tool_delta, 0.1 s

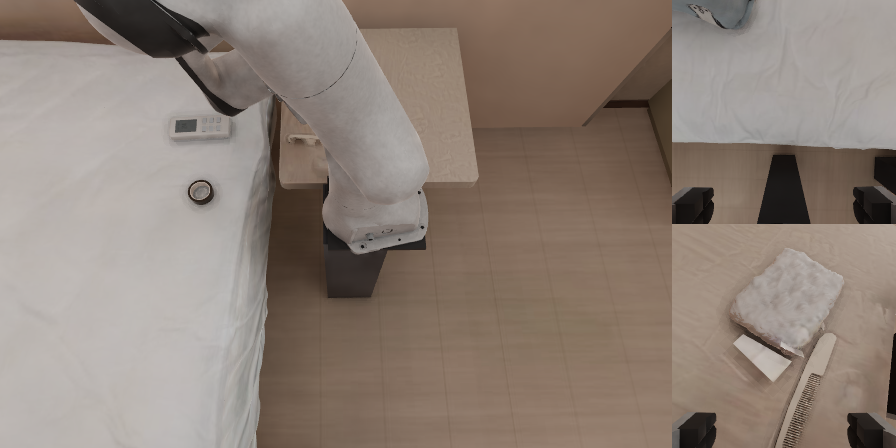R -71 826 615, 32 95 -3, 33 -14 -93, 74. L -268 574 -297, 2 100 0, -4 0 100, 78. Camera 936, 0 93 36, 100 0 0

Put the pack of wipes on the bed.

R518485507494510527499
